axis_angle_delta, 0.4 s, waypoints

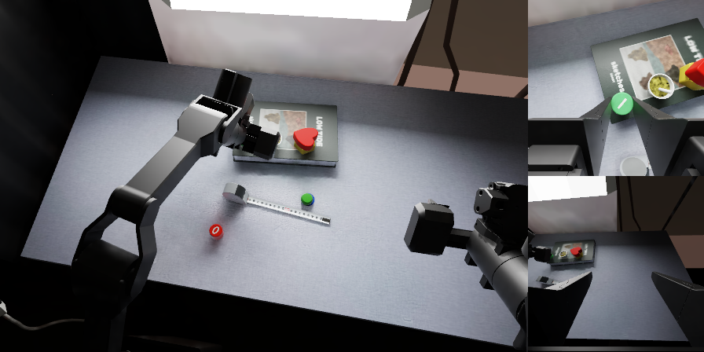R 354 -249 283, 75 0 -66, 0 -100 -1, 86. L 554 120 75, 49 -10 -86, -20 -98 0, 23. Camera 149 6 745, 42 7 -90, 16 -99 0

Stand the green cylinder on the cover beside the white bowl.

right position: 0.0 -0.1 0.0; rotation: -0.41 -0.55 -0.73 0.1
left position: 0.3 -0.6 -0.2; rotation: -0.68 -0.51 -0.53 0.1; gripper: 1.1
